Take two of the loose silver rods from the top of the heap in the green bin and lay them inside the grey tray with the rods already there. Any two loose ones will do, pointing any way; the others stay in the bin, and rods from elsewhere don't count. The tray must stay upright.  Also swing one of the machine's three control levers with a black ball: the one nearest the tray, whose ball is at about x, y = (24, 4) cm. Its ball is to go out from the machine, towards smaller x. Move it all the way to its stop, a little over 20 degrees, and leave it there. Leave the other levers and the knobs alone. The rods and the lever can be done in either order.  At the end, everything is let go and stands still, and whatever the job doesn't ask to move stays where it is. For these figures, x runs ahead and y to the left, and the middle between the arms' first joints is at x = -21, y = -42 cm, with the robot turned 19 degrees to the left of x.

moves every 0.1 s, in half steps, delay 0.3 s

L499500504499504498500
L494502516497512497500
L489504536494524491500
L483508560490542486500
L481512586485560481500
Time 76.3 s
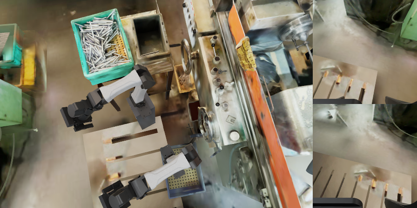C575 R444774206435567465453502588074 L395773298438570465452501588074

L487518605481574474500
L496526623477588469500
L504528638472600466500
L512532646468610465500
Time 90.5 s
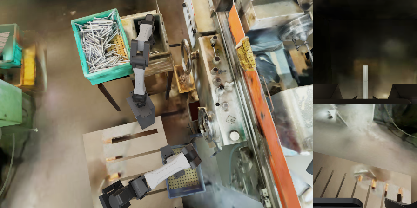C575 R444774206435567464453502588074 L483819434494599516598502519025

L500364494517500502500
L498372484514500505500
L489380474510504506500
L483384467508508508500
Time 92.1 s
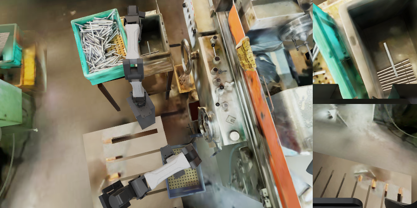C575 R444774206435567464453502588074 L460780423494595531598512483025

L427484451499554513500
L431488450497556513500
L432494448497554511500
L434496447497552511500
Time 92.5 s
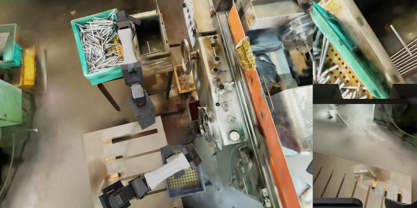C575 R444774206435567464453502588074 L447780416495595530591517461025

L437502449494550508500
L439504450493548506500
L445508455493544504500
L456512458492540500500
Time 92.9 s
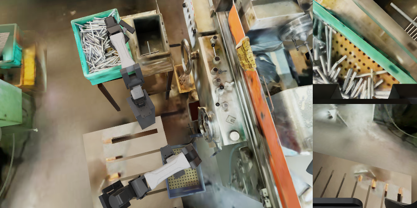C575 R444774206435567464453502588074 L434781410496595530579521443025

L467512463491534498500
L487510474493526498500
L492514479491520496500
L495518481490516494500
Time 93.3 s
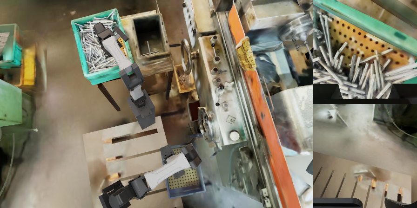C575 R444774206435567464453502588074 L423783404498596529568522430025

L490518478490512492500
L489518476490510494500
L492514479490508494500
L497512480492508494500
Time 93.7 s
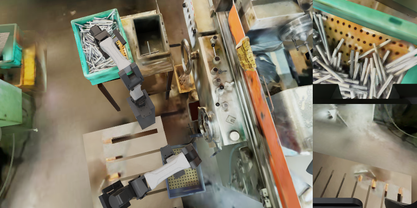C575 R444774206435567464453502588074 L420784403501596527560521423025

L497512480492508494500
L497512480492506494500
L500508484492504494500
L507508486492502494500
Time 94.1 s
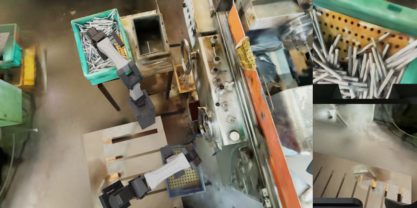C575 R444774206435567464453502588074 L417786401502597526558520421025

L509504487494502493500
L507500488495500495500
L509500487495500495500
L507500488495500495500
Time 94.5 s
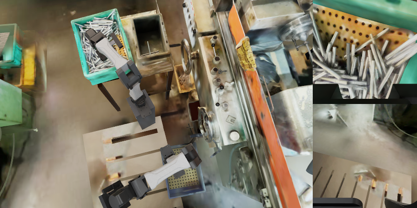C575 R444774206435567464453502588074 L416787400503597524556518419025

L506500490
L503498495
hold
L499496502
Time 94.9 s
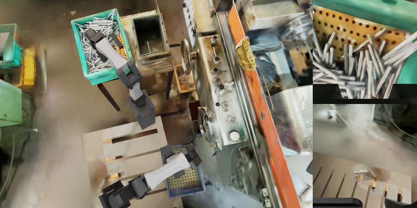C575 R444774206435567464453502588074 L417787399505597522556516419025

L497494505
L495494505
L495494505
L497496505
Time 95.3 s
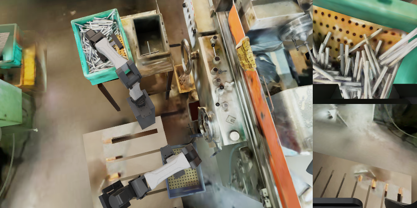C575 R444774206435567464453502588074 L418788398506598521556513418025

L499498502
hold
hold
L508516506497502497500
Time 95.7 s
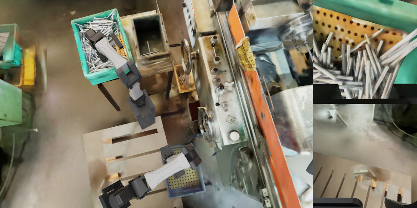C575 R444774206435567464453502588074 L417787398506598521556514419025

L513530511492504494500
L516534512492504492500
L515538510489504490500
L517536508490504492500
L514534505490504492500
L513530503492502494500
L513528501492502494500
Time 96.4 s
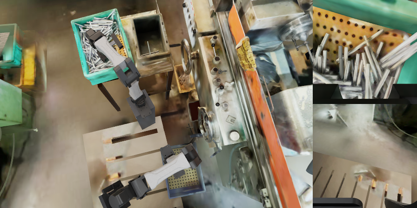C575 R444774206435567464453502588074 L418791400510598517556509417025

L513526501492502494500
L513530501492502494500
L515532500492502494500
L514526498493502496500
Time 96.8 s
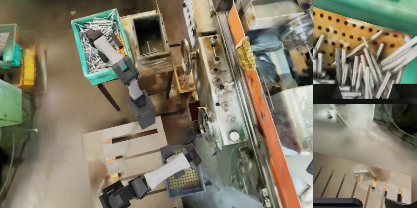C575 R444774206435567464453502588074 L418794400512598514555505417025

L514520498495502495500
L512518499495500497500
L512518499495500497500
L512516499
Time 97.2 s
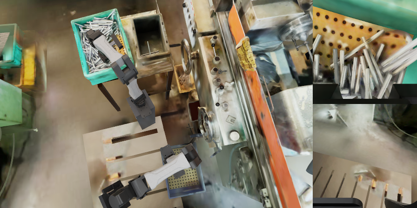C575 R444774206435567464453502588074 L418796400514598512555503417025

L512516499
L512516497
L506512498
L500506500
L497500503
L497498503
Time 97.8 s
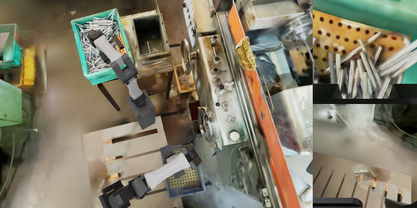C575 R444774206435567464453502588074 L420798400516598510554500416025

hold
hold
hold
hold
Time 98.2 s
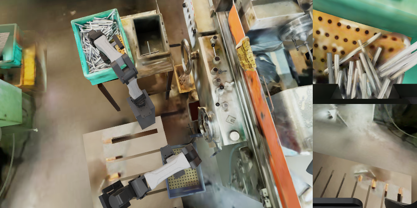C575 R444774206435567464453502588074 L420798400516598510555499417025

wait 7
L499500502501502502489
L499500502501502502489
L499500498500502500483
L502500493498500499489
L504500491497500497493
L504500491497500497494
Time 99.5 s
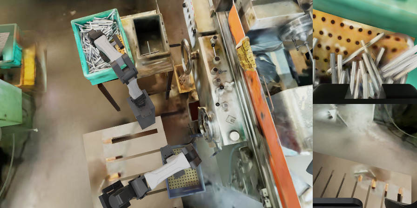C575 R444774206435567464453502588074 L419798401515598511555502416009

L504500491497500497494
L502482493502500501494
L501466498507500504494
L501438504516500512494
L498412509524500519494
L507390517530496521494
L513380526533492522494
L535394532529482517494
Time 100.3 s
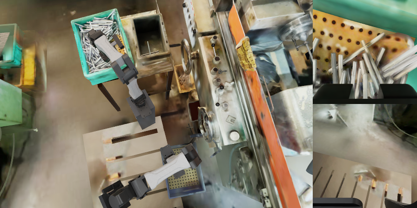C575 R444774206435567464453502588074 L419797401513598513555503416007

L552412534523472510494
L567438534516462504494
L571452535513456501494
L571462533512450497494
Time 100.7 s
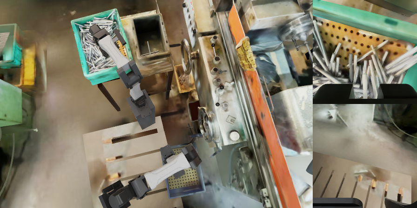C575 R444774206435567464453502588074 L422784405504596526556520419007

L569464533514446496494
L566464538515444496494
L567464542515444496494
L568468546515444494494
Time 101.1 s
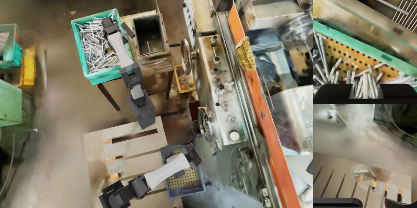C575 R444774206435567464453502588074 L436781410502597526567518428007

L569476548514444492494
L571484547512444491494
L572488547510446489494
L573486549510446489494
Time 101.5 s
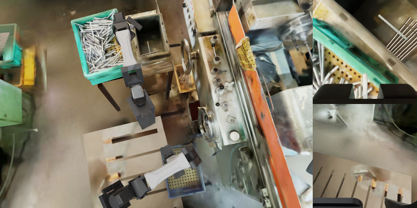C575 R444774206435567464453502588074 L448778414499596528581518444007

L574484551511446489494
L575486548510446489494
L576486546510446489494
L578486543507446488494
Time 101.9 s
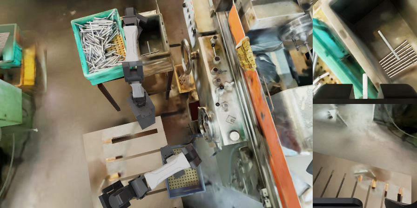C575 R444774206435567464453502588074 L460779420497596528592514462007

L579488539507446488494
L573488534505450488494
L565490526503454489494
L553490519502460491494
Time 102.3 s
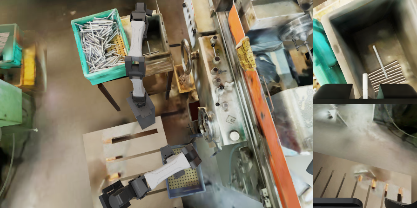C575 R444774206435567464453502588074 L472778427495595530598510483007

L532490510500470494494
L527490507501474496494
L524490506501478496494
L527492507501480496494
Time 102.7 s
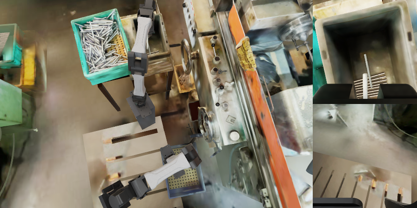C575 R444774206435567464453502588074 L482778432495595531600505501007

L525492508501484496494
L523492508499484498494
L520492507499486498494
L520490507501486498494
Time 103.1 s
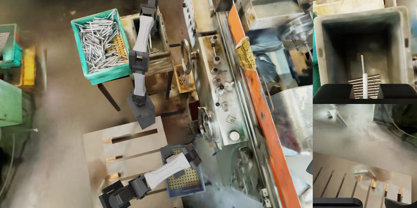C575 R444774206435567464453502588074 L486778433494595530599503510007

L520492505501488498494
L513490503499490498494
L509492504500492500494
L504492501500494500494
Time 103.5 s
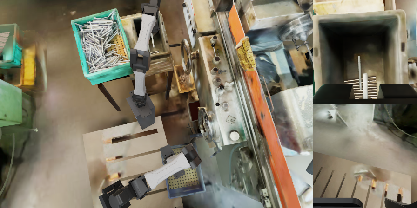C575 R444774206435567464453502588074 L489778434493595530599502515007

L504492499
L504492499
L504492501
L504492501
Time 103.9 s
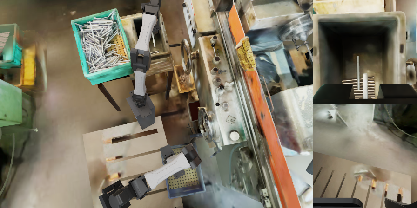C575 R444774206435567464453502588074 L489778435493595529598502518007

L502496501
hold
hold
hold
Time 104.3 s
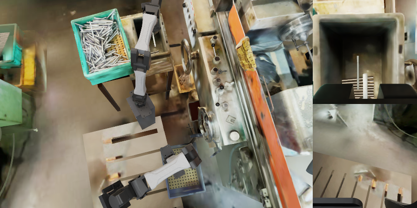C575 R444774206435567464453502588074 L490777435493595530598502519007

hold
hold
hold
L500510506
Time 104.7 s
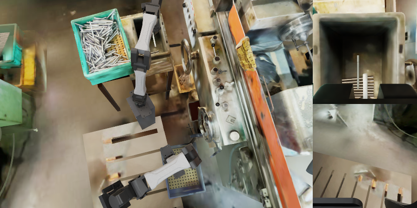C575 R444774206435567464453502588074 L490777434492595529598502519007

L500540516498500499494
L502582531
L501634543493500498494
L500672546491498496494
L500682546495498495494
L496668540500498492494
L495636535506498490494
L497590534510500491494
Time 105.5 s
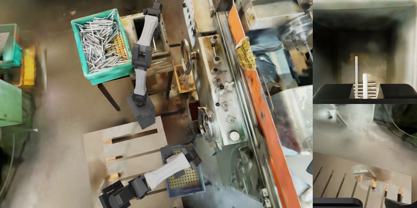C575 R444774206435567464453502588074 L490797436490597520598506519007

L502548531512500491494
L503522526512502491494
L503512518510502491494
L500512506504502493494
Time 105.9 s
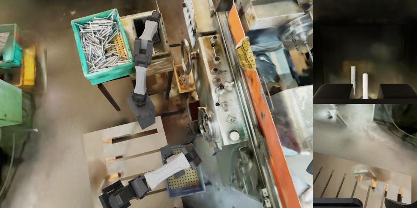C575 R444774206435567464453502588074 L489817438490598516598507521007

L498512501502502493494
L498510499500502494494
L498506499
hold
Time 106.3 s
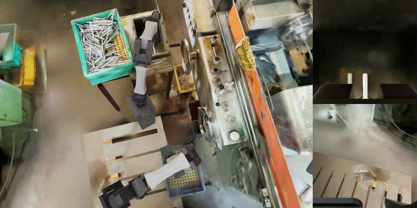C575 R444774206435567464453502588074 L489818440491597520598505521007

L501498504
L502496501
hold
L499496498
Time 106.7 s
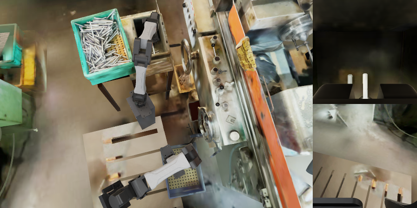C575 R444774206435567464453502588074 L489820440493598520598503521007

L499496498
L499496498
L500496500
L500494500
L500494500
L500496500
L500494500
L500496500
L500496500
L500496500
L500496500
L500496500
L500496500
L500496500
R503500518500506500471 L500494500502500499519
R505500536500512500471 L500494500502500499519
R510498561500522500483 L500490500500500500518
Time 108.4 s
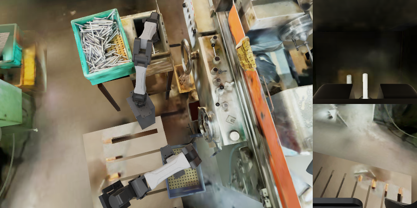C575 R444774206435567464453502588074 L489820440494598520598502520007

R514500585499532498505 L499490498
R520506600501536496500 L499478496498500501500
R524514605504538493500 L500462494501500502500
R526520605506540490500 L501434496504500501500
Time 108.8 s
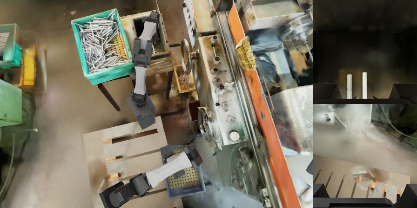C575 R444772210432565466457502590045 L489818441494597522598502520026

R528522604505540488500 L502410499509500502500
R529524602503540489500 L502398501511500501500
R532522603503540489500 L501398496509500504500
R535522600503540489500 L499406490505500505500
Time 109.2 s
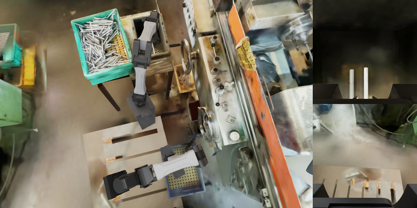C575 R445770225426564479474502597044 L489813439494597522598501520025

R536520598503538489500 L500412484504498507500
R540522597503538489500 L501414481502498508500
R544522596503538489500 L501412479502498508500
R547522591503538489500 L499410482502498508500
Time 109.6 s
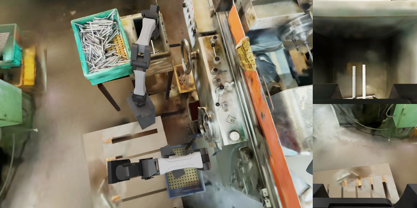C575 R447770240424564494494502600044 L489797441495595530598499520025

R548522589503536489500 L497410480504498507500
R552522586504536491500 L497440480500498506500
R554522587503536489500 L497472480495498505500
R557522582503534489500 L497498482491496506500
